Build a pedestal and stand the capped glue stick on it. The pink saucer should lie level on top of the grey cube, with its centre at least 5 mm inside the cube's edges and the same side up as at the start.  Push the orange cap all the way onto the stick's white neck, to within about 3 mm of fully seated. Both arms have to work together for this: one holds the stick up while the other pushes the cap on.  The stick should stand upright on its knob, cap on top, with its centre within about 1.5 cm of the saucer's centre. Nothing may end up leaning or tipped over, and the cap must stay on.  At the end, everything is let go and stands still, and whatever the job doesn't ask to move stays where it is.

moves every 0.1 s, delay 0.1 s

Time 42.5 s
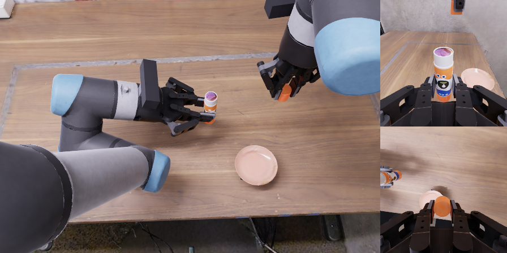C563 R542620333500600500599500516025 L509643337592539510511500401025

R491490501501504500490
R495495500
R497497500
R498498500
hold
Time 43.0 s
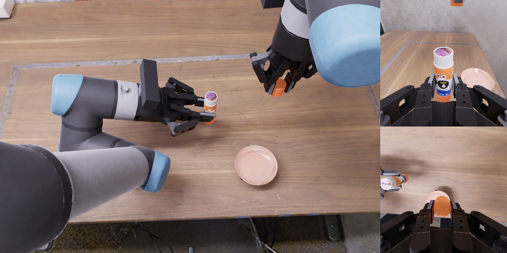C563 R539617333500600500599500511025 L509643337592539510511500401025

hold
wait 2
R483502505
R443507512
R402513516
R390515515
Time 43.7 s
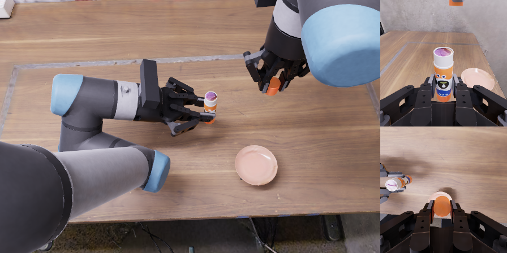C563 R534617334500600501599500511025 L509643337592539510511500401025

R410513510
R439510505
R466507502
R484505501
R493503501
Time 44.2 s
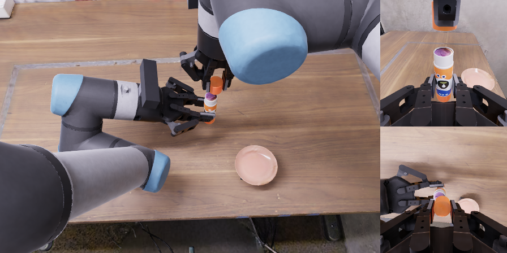C563 R510619337500600501599500511025 L509643337592539510511500401025

R498502501
hold
R503501500
R504500500
R503500500
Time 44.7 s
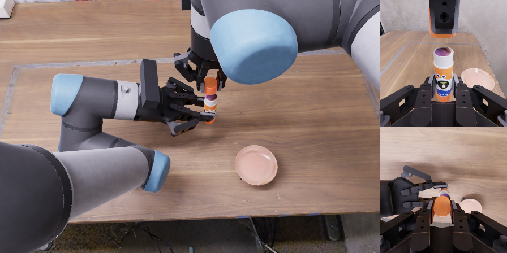C563 R508620337500600500599500511025 L509643337592539510511500401025

R503500500
R502500499
hold
hold
hold
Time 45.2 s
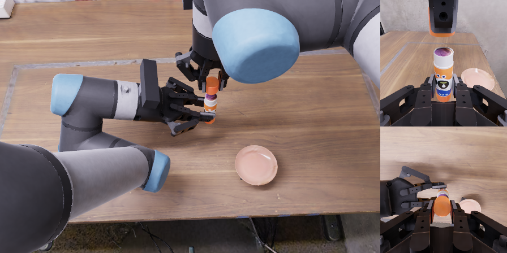C563 R509620337500600500599500511025 L509643337592539510511500401025

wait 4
R500503500
R500506500
R499509500
R499511500
R499512500
R499513501
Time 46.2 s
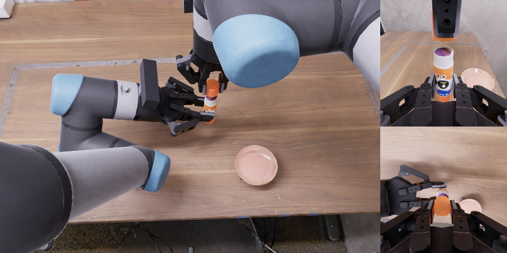C563 R509622336500600500599500511025 L509643337592539510511500401025

R499514501
R499515501
R499515501
R499515501
R499516500
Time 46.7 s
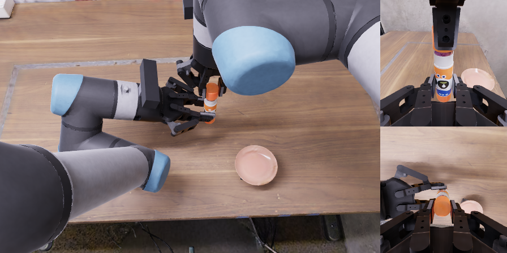C563 R509625337500600501599500511025 L509643337592539510511500401025

R499516500
R499513500
R499512500
R499512500
R499511500
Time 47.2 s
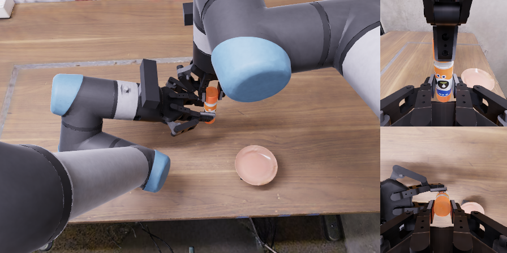C563 R509628337500600501599500511025 L509643337592539510511500401025

R499511500
R499512499
R499511499
R499511500
R499511499
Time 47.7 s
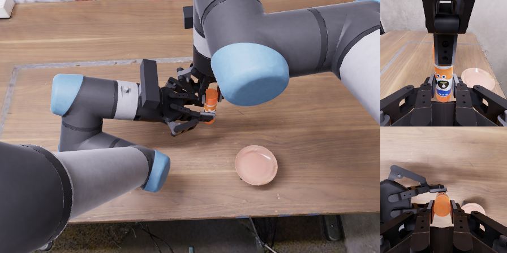C563 R509630337500600502599500511025 L509643337591539510511500401025

R500500500500500500490
R500500500
L501498499
L501498499
hold
R500499500
R500498500
R500496500
R500495501
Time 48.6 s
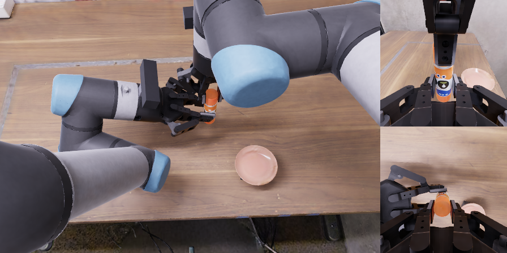C563 R510630337500600502599499511025 L509643337592539510511500401025

R499496501
R499496501
R499497501
R499498502 L499502500
R499498502 L499502500
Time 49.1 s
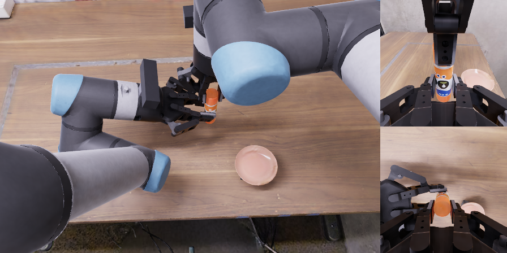C563 R510629337501600501599499511025 L509642337592539510511500401025

R499498502 L499502500
R499498502 L499502500
R499498502 L499502500
R499498502501500500526 L499502500
R499499501501500500526 L499503500
R499499501501500500526 L499503500
R499499501501500500526 L499503500
R499499501500500500523 L499503500
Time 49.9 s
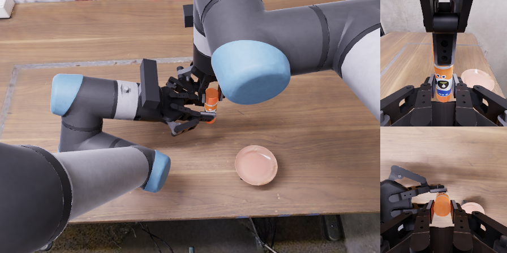C563 R510629337501600501599499510034 L509642337592539510511500401025

R500499501500500500508 L499503501
R500495500 L499503501
R500491500 L499502501
R501480501
R501469502
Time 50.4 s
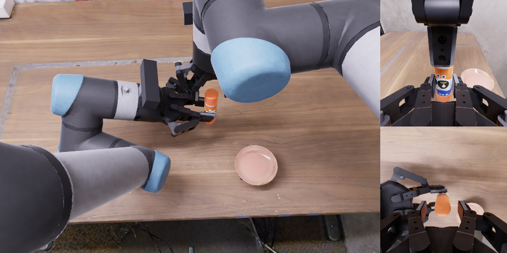C563 R509628337500600502599499510050 L509643337592539510510500401025

R505459513
R508452524
R513449538
R517448549
R518452552
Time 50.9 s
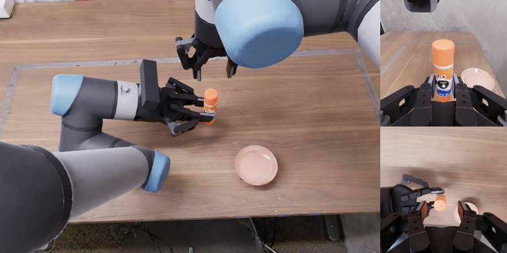C563 R511615342500600502599499511050 L509643337592539510511500401025

R519457551
R516467541
R513476532
R509486521
R506493512
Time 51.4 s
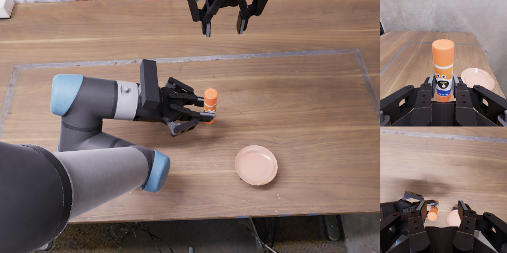C563 R515602356500600502599499511050 L509643337592539510511500401025

R504498507
R503501503
R502502501
R502503501
R502503500
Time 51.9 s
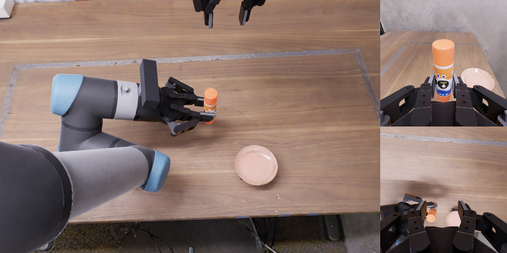C563 R515601358500600502599499511050 L509643337592539510511500401025

R501503500
hold
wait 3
L519508487500507500490
L558526456500520501490
L592543423500534501490
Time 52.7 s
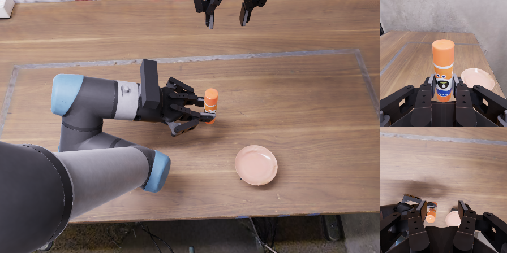C563 R516601359501600501599499510050 L510643336592539508509500400025

L584540428500531501490
L579539426500530500490
L552527447500521500490
L533518465500513500490
L518510480500508500490
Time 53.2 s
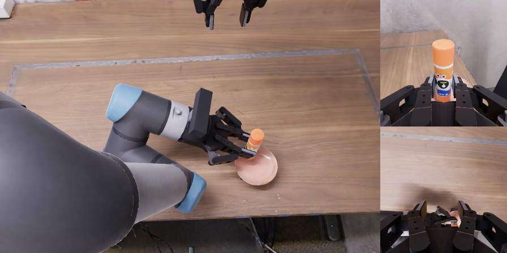C563 R516602359501600501599499510050 L533654318590540482481500402025

L509506490500504500490
L504503495
L502502497
L501502498
hold
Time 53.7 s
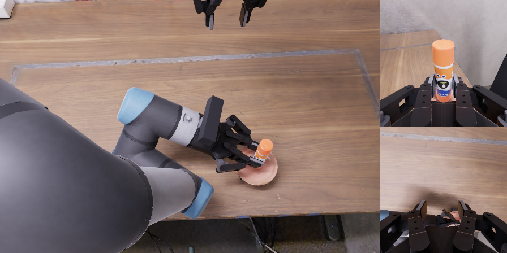C563 R516602359501600501599499510050 L536655314589539478476500403025

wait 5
L500501500
L500502500
L499503500
L499504499
L499504499
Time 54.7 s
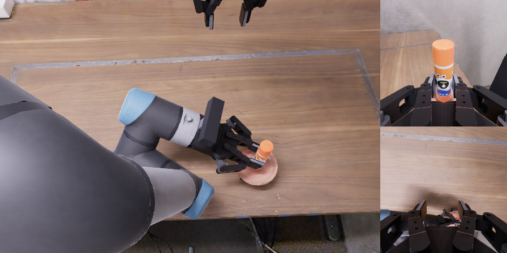C563 R516601358501600502599499510050 L537656314589539478476500403025

L499504499
L499505499
L499504499
L499504499
L500504499
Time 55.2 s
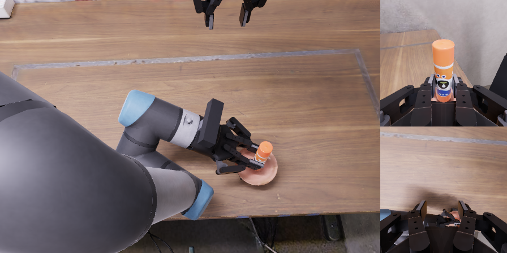C563 R516601358501600502599499510050 L537657314589539478476500403025

L500504499
L500505499
L500505500
L500505500
L500504500
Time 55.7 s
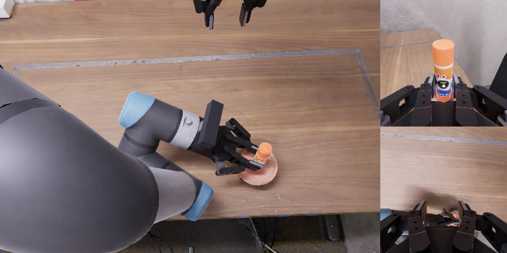C563 R516601358501600502599499510050 L537658313589539478476500403025

L500504500
L500504500
L500504500
L500504500
L500504500
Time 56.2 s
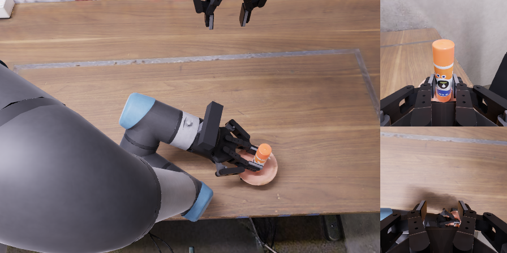C563 R516601358501600502599499510050 L536659313589539478476500403025

L500504500
L500500500
hold
L500499500
L500498500
L500497500
L500497500
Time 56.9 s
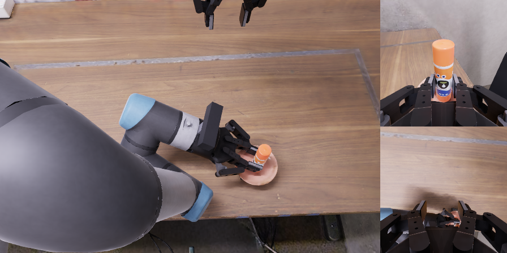C563 R516601358501600501599499510050 L536660313589539478476500403025

L500497500
L500498500
hold
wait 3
L500499500500500500540
L500500500500500500540
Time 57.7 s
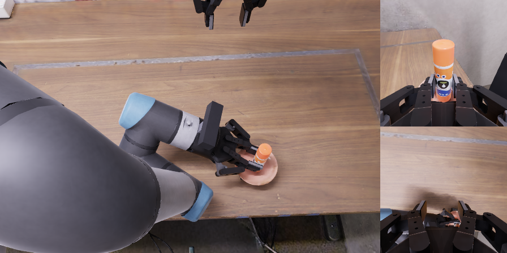C563 R516601358501600501599499510050 L536659313589540478476500403025

L500500500500500500540
L500500500500500500540
L500500500500500500540
L500500500500500500535
L497498501500500500521
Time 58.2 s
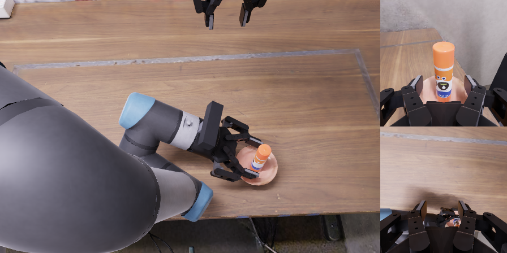C563 R516601358501600501599499510050 L536659313589540478476500403065

L495496501500500500520
L487490503500500500510
L480484505
L470476508
L462470511
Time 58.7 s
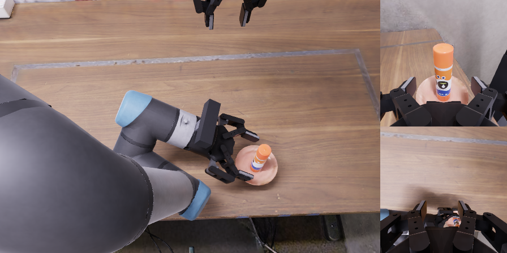C563 R516601358501600501599499510050 L534657314589540478476500403085

L457466512
L453463513
L456465512
L459468511
L467475508
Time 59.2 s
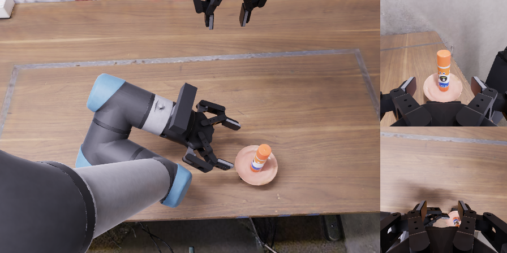C563 R516601358501600501599499510050 L522647317589540478476500403085

L475480506
L483487504
L490492503
L494496502
L496498501
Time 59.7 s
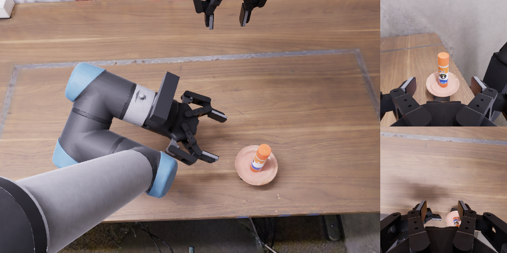C563 R516601358501600501599499510050 L515642318589540478476500403085

L498498501
L498499501
hold
hold
hold
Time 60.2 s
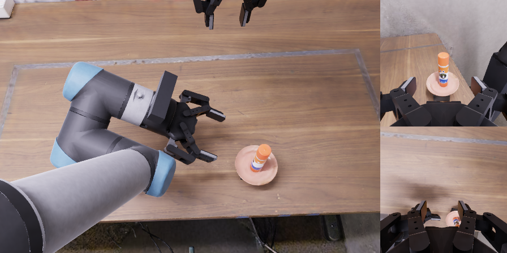C563 R516601358501600502599499510050 L515641319589540478476500403085

hold
hold
hold
hold
hold
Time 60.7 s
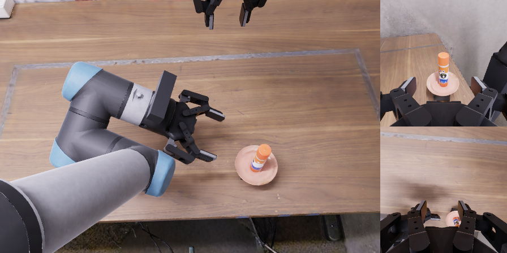C563 R516601358501600502599499510050 L514641319589539478476500403085

hold
hold
hold
hold
hold
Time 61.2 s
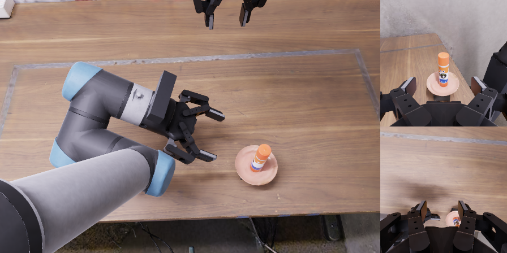C563 R516601358501600502599499510050 L514641319589539478476500403085

hold
hold
hold
hold
hold
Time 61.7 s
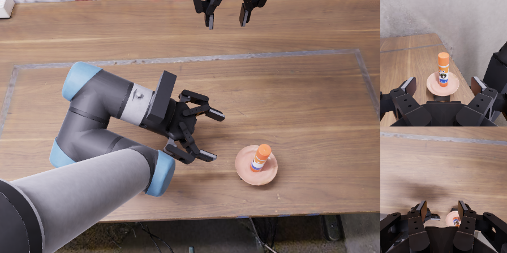C563 R516601358501600502599499510050 L514641319589539478476500403085

done
